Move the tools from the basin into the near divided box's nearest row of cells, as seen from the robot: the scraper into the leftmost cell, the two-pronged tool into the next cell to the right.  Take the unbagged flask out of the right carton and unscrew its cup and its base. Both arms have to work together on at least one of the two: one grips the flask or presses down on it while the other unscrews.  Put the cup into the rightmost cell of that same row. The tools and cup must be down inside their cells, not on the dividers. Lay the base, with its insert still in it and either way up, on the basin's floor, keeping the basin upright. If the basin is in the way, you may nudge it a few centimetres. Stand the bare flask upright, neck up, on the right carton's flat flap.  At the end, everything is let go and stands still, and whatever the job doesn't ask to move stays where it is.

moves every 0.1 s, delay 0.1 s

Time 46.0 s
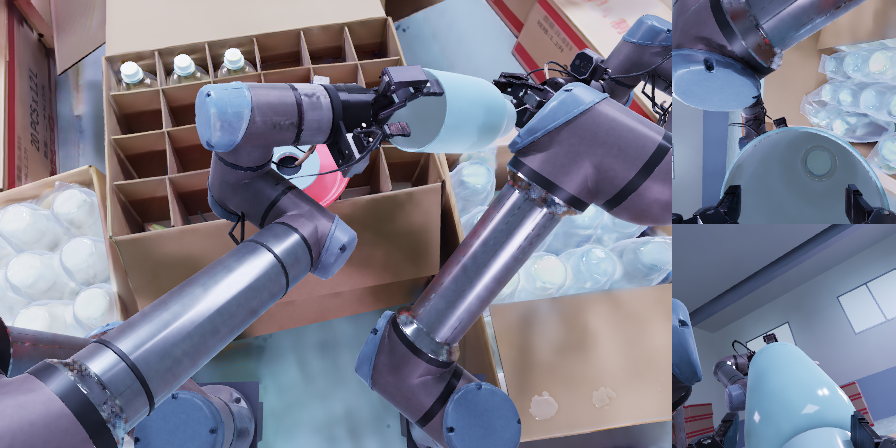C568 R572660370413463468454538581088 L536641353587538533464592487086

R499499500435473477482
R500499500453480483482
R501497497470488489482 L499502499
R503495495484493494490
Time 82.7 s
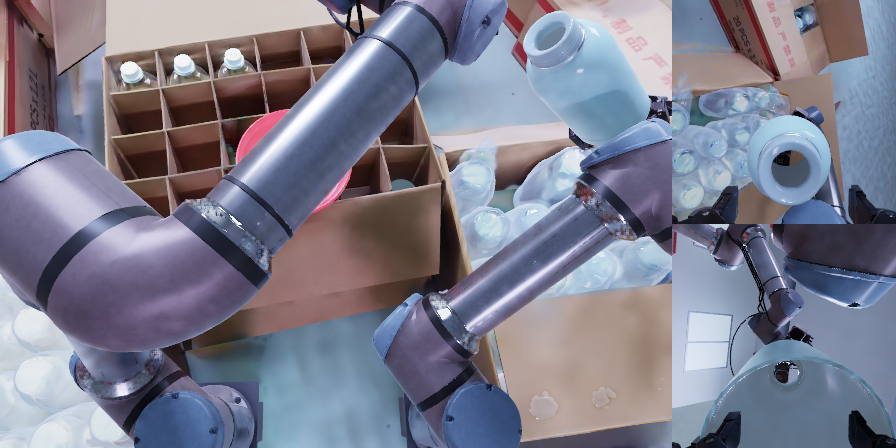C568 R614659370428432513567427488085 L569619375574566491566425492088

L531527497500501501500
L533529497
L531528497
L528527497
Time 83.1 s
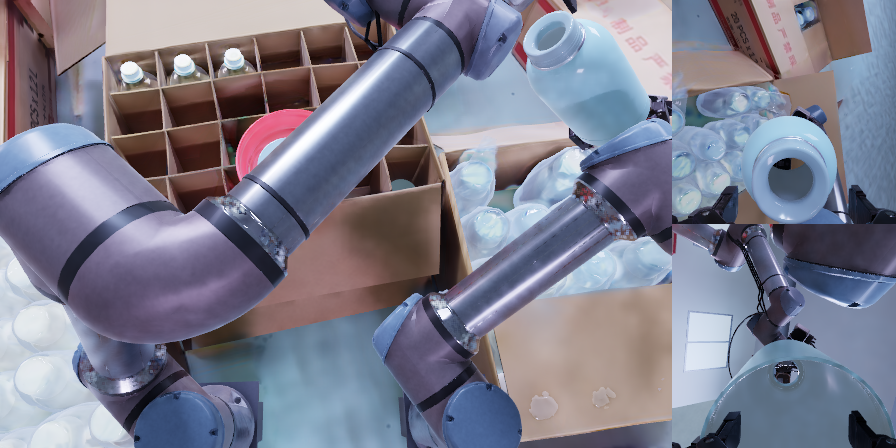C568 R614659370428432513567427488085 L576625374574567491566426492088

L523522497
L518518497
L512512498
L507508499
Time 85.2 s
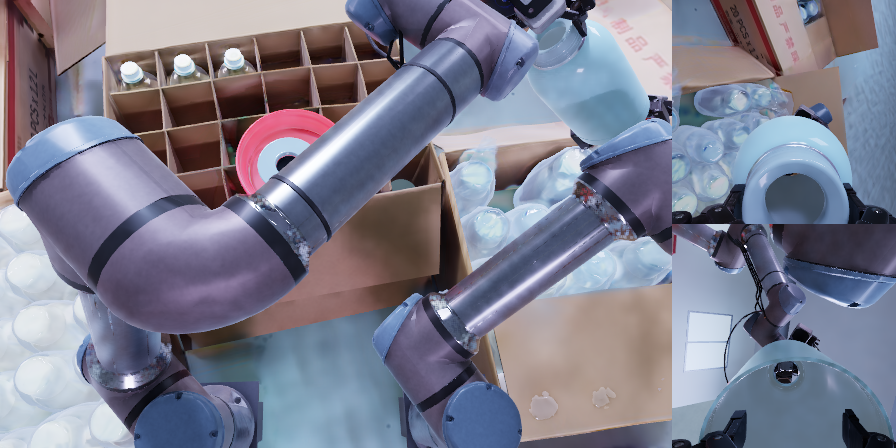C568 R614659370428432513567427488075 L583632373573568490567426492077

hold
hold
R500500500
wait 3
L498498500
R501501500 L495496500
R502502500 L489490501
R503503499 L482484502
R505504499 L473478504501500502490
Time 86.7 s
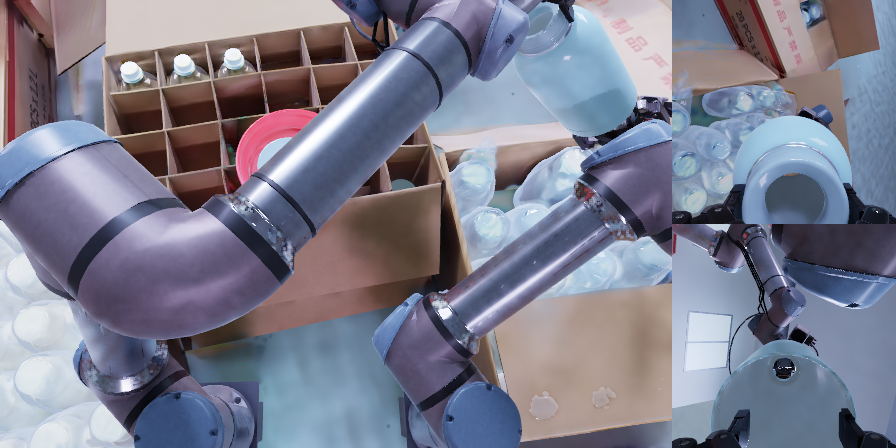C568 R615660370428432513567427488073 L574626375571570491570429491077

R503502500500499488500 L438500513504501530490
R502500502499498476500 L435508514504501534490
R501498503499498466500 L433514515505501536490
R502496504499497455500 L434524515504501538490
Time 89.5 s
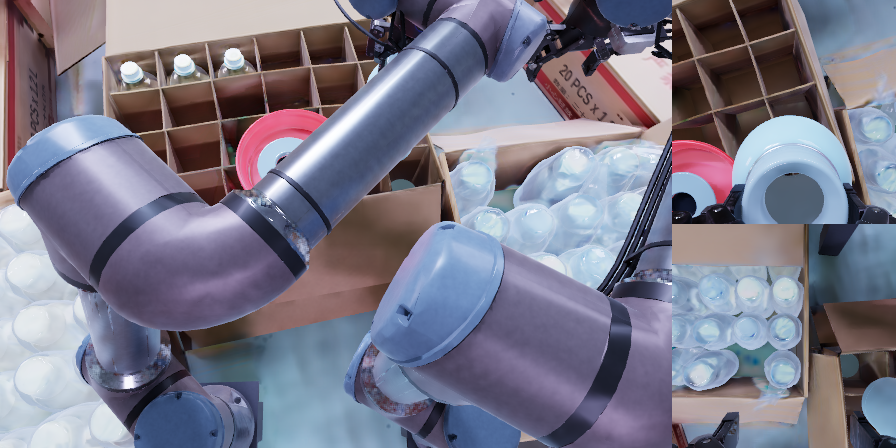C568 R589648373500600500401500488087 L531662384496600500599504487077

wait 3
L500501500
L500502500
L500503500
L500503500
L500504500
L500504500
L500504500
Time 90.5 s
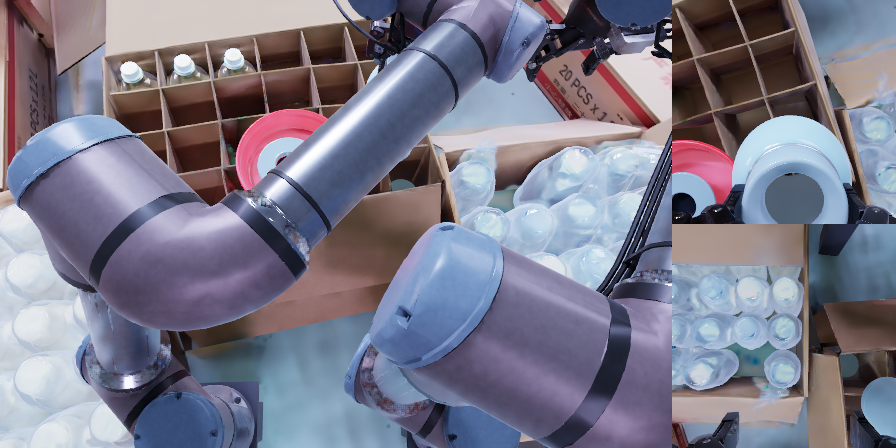C568 R589648373500600500401500488087 L531663384496600499599504487077

L500503500
L500503500
L500504500
L500504500
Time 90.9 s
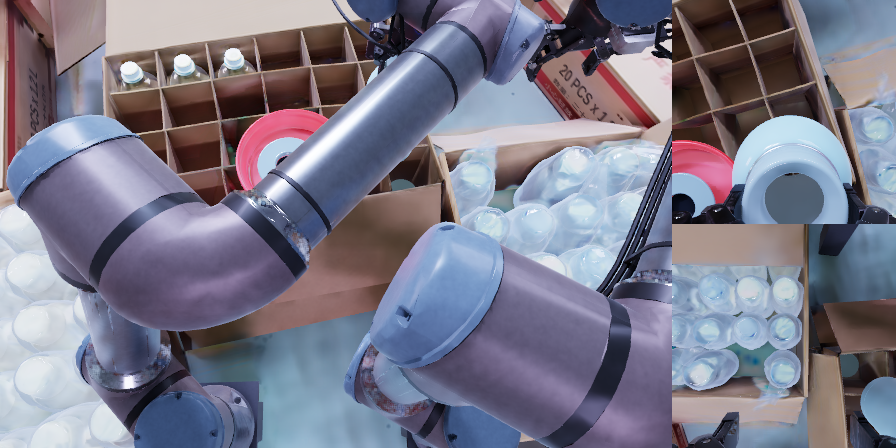C568 R589648373500600500401500488087 L531663384496600499599504487077

L500503500
L500503500
L499503500
L499504500
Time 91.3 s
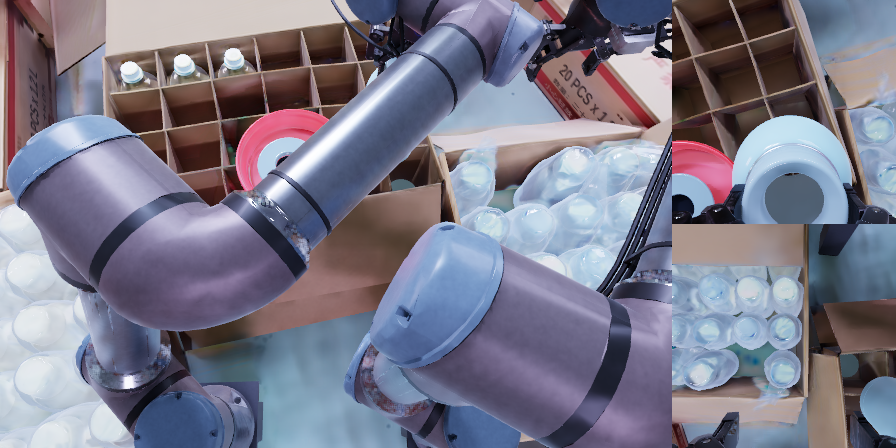C568 R589648373500600500401500488087 L531664384496600499599504487077

L500503500
L500503500
L500500500
hold
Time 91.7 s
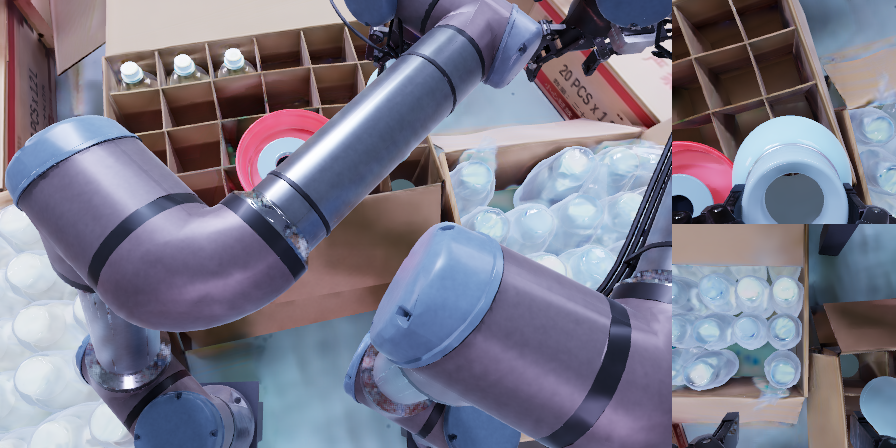C568 R589648373500600500401500488087 L531664384496600500599504487077

L500499500
hold
L500499500500500500514
L500499500500500500511
L500500500500500500511
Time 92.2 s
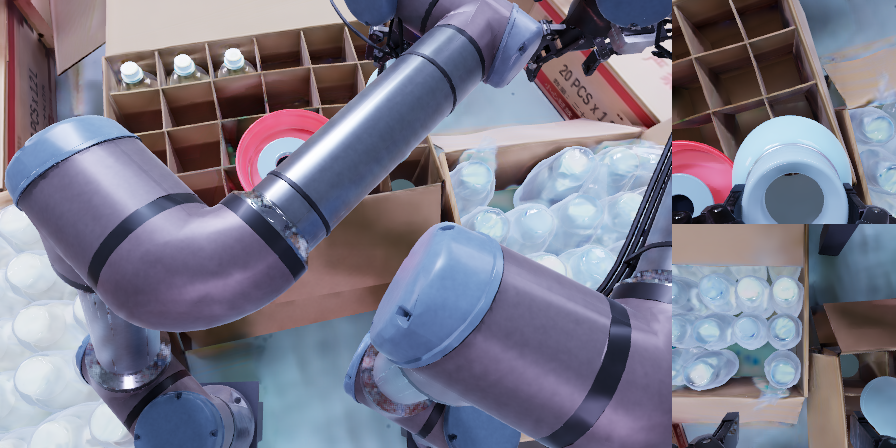C568 R589648373500600500401500488087 L531664384496600500599504487077

L500500500500500500511
L500499500500500500508
hold
L500495500
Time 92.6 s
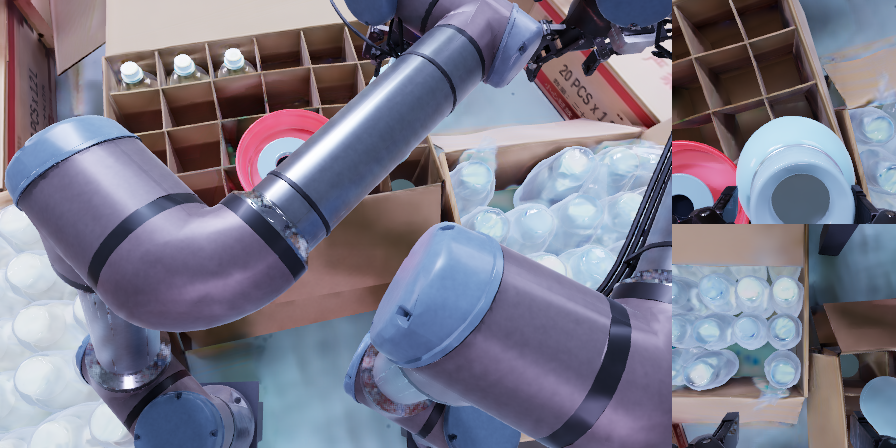C568 R589648373500600500401500488087 L531664384496600500599504487088

L500491500
L500479500
L501468500
L492461497
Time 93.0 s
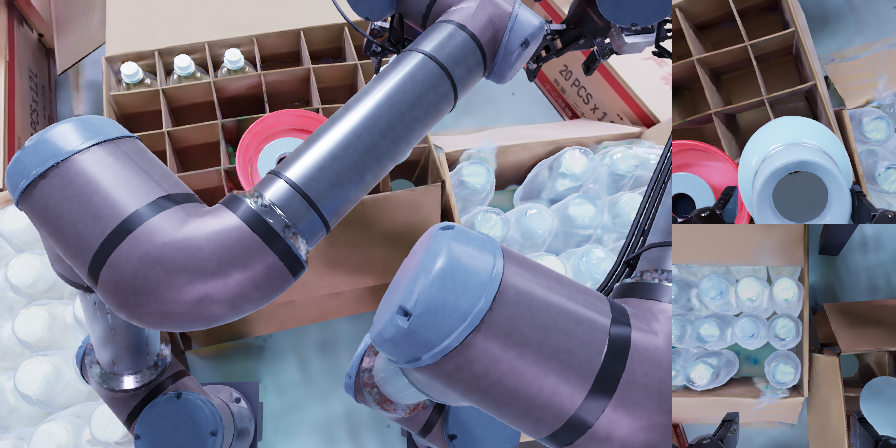C568 R589648373500600500401500488087 L531662384496600500599504487088

L483457494
R498500501 L464460487
R495500501 L447462481
R484499504 L431470473
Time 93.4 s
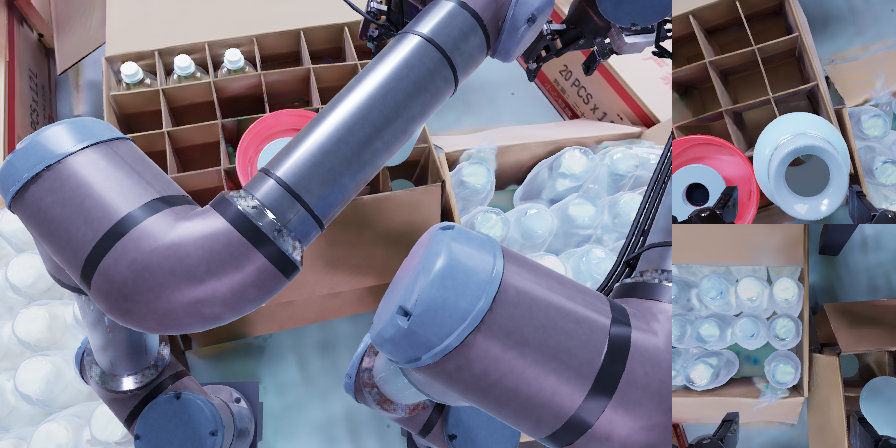C568 R589648373500600500401500488087 L527652382496600500599504487088

R473498506 L419479466
R456497509 L410487461
R442496511500500501500 L404493457
R430495513 L401497455
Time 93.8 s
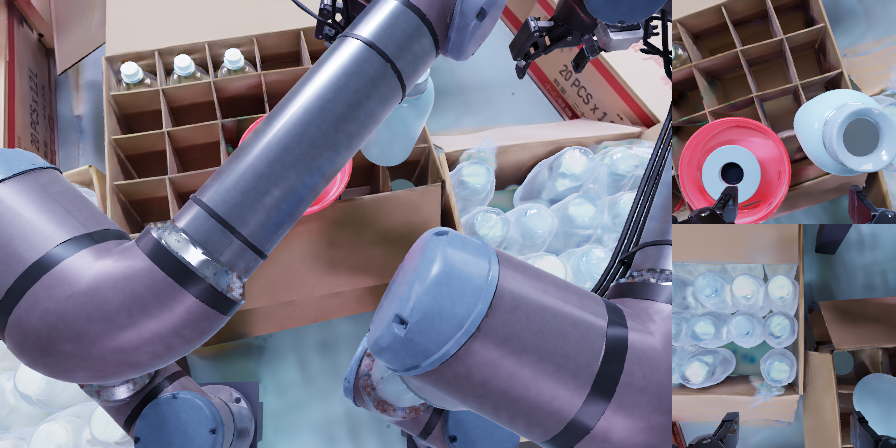C568 R583648374500600500401500488087 L509646375496600499599504487088

R423494515500500502500 L399499453
R419494516 L399501452
R417494516 L398501452
R416494516499500502500 L398502452
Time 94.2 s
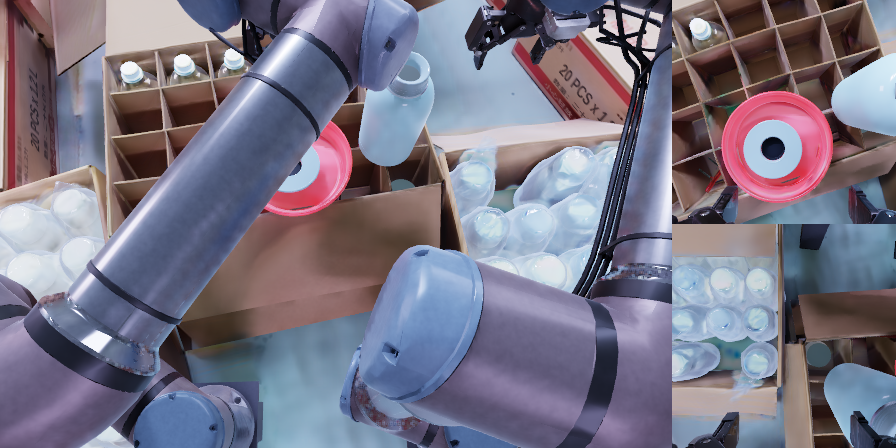C568 R566647378499600500401499488087 L486645364496600500599504487088

R415494516 L398502452
R420495515 L398502452
R426495513499500502500 L398502452
R441496510 L401502453
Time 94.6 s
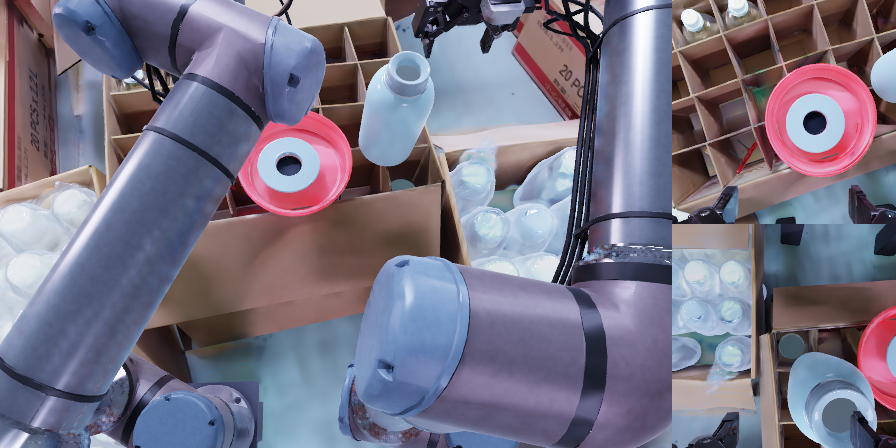C568 R546645382497600500401497488087 L461645353496600500599504487088

R454497508 L404502454
R470498505 L420501461
R482499503 L435501468
R490500501 L457501478
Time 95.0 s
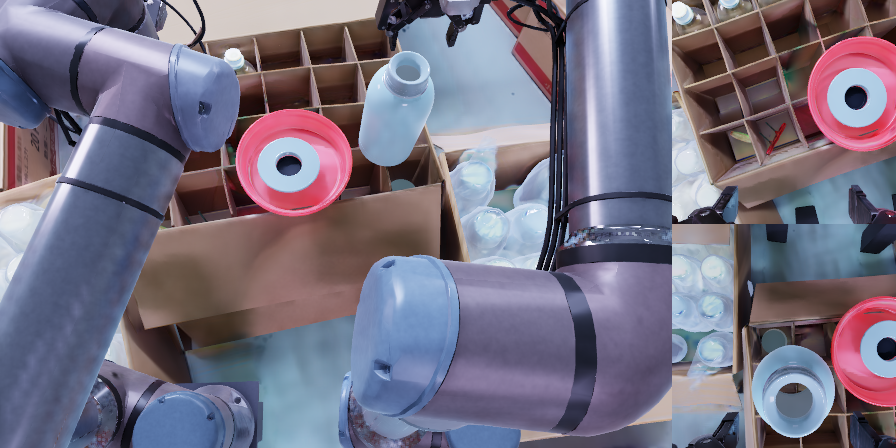C568 R534644384496600499401496488087 L439645342496600500599504487088

R495500500 L474501486
R497500500 L486501492
L493501496
L497501498
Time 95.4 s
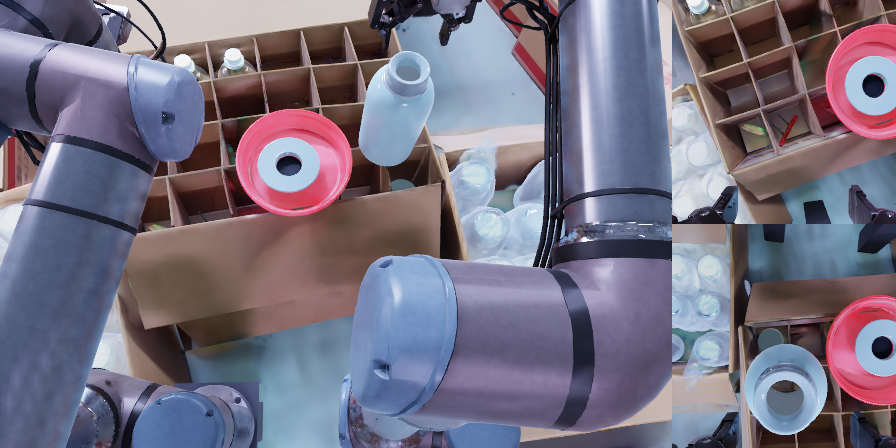C568 R532644384496600499401496488087 L431645338496600500599504487088

hold
hold
L502501502
L502500502
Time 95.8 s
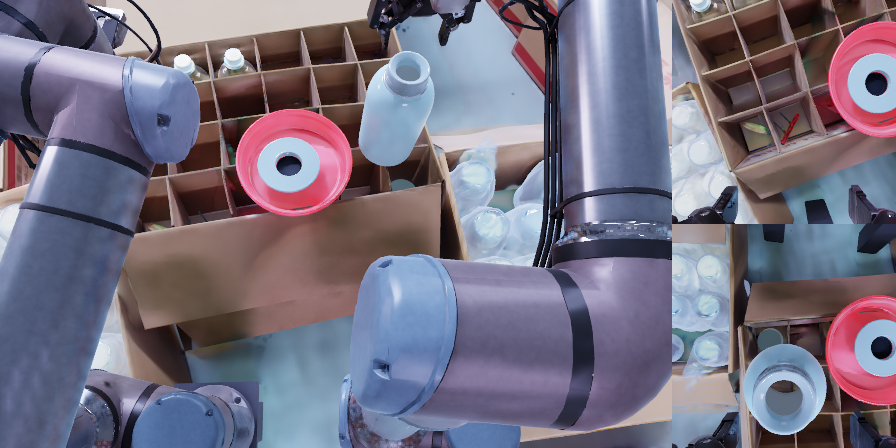C568 R532644384496600499401496488087 L430645337496600500599504487088

L502500502
L502500502
hold
hold
hold
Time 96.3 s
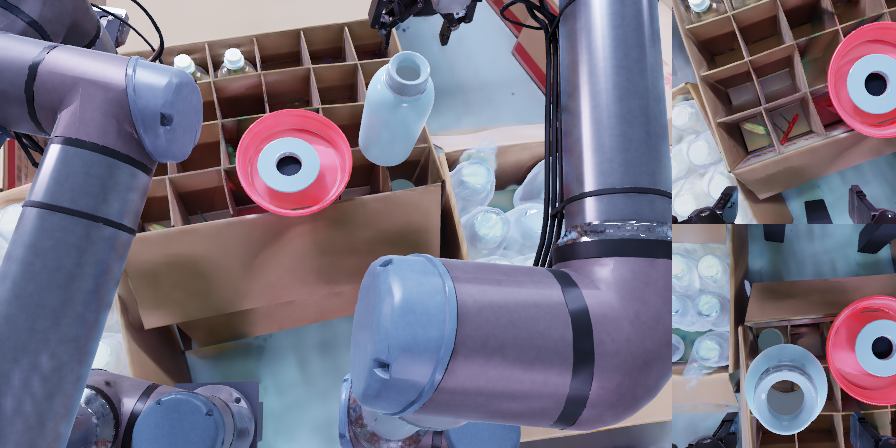C568 R532644384496600499401496488087 L430646337496600499599504487088

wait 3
R501504500
R501508500
R502518501501500501500
R504528502501500502500
R504535503
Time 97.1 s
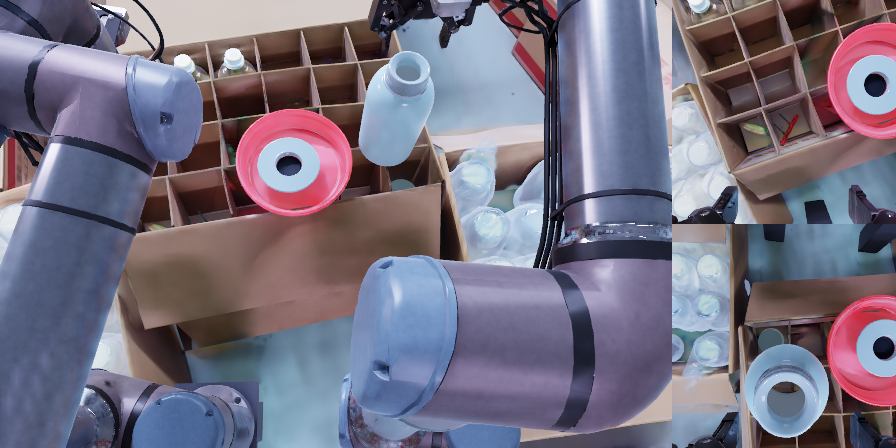C568 R533646384496600499401496488087 L430645338496600500599504487088

R504539503
R502538502
R501536501
R499533501
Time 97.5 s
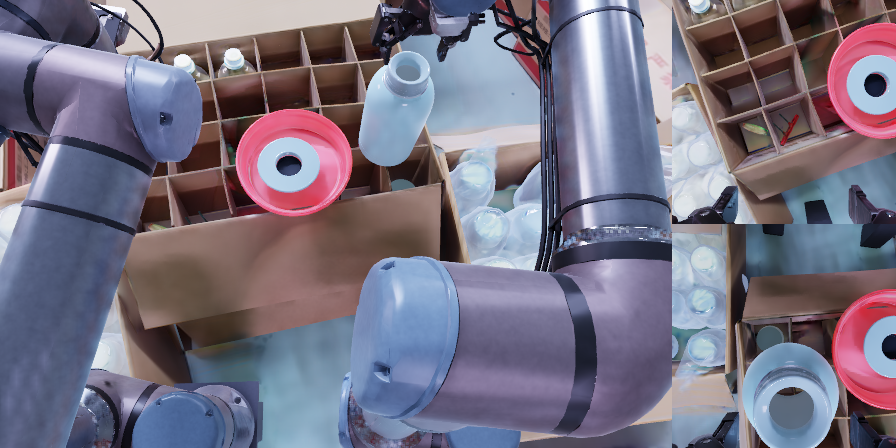C568 R534655385495600500401495488087 L430645338496600500599504487088

R499531500
R499525500
R499520500
R499514500
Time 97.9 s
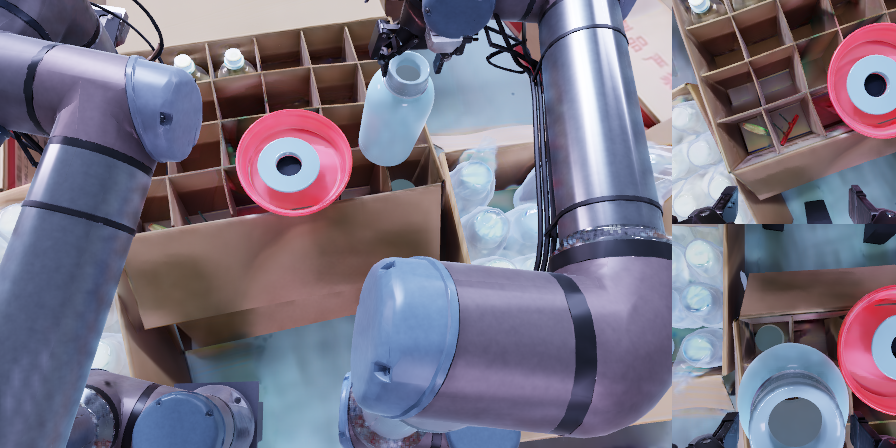C568 R534662385495600500401495488087 L430645338496600500599504487088

R499509500
R499505500500500501477
R499503500500500501477
R499501500500500501477
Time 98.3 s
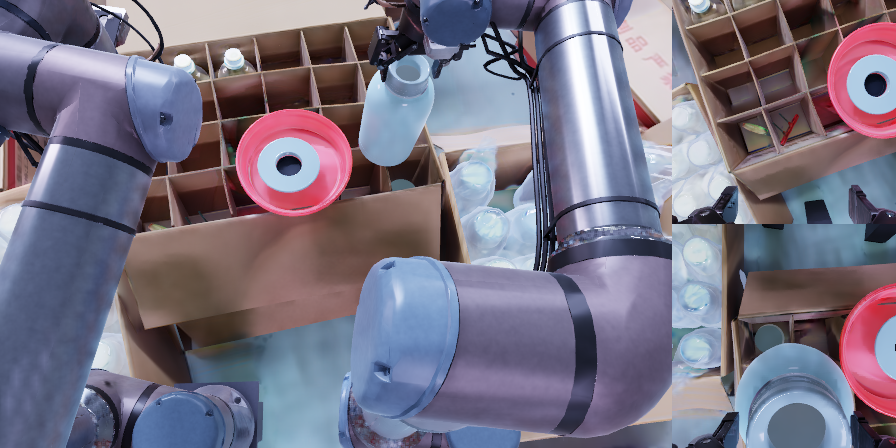C568 R533664385494600500401494488087 L430645338496600500599504487088

hold
R500499501500500500489
R500498500500500500490
R500494500500500500490
R500490500
R501481500
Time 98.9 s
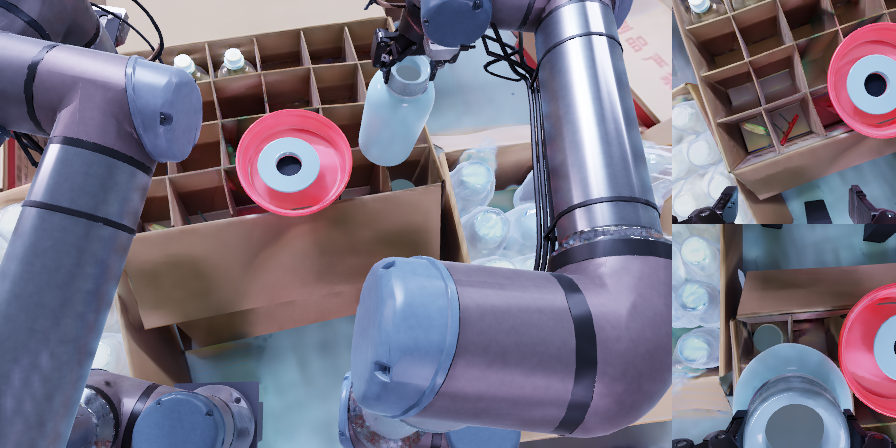C568 R533664385494600500401494488075 L430645338496600500599504487088

R501473501
R501472501
R501473501
R501479501
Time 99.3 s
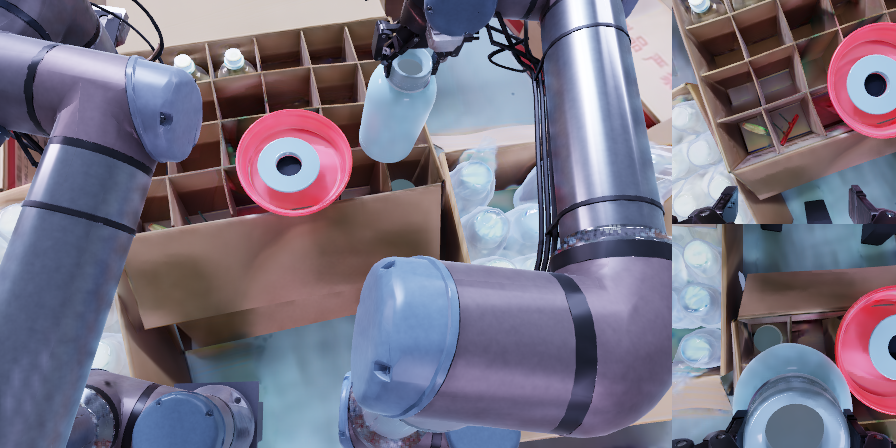C568 R533660385494600500401494488075 L430645338496600500599504487088

R501486500
R501491500
R501494500
R500496500
